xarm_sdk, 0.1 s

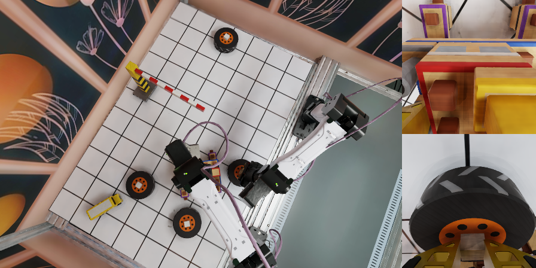R 157 42 57, 26 0 -97, 2 100 0, 20. L 324 134 140, -1 1 -100, -83 -56 0, 63. Camera 302 123 924, 8 -16 -98, -89 -46 0
right.set_servo_cartesian([157.4, 41.8, 56.7, 180.0, 14.8, 179.1])
right.set_gripper_position(179)
left.set_servo_cartesian([324.3, 133.5, 139.9, -179.9, 0.8, -55.6])
left.set_gripper_position(578)

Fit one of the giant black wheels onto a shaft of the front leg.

right.set_servo_cartesian([149.8, 28.2, 80.8, 181.2, 10.4, 177.2])
right.set_gripper_position(69)
left.set_servo_cartesian([323.5, 133.0, 137.1, -180.1, 1.1, -55.6])
left.set_gripper_position(463)
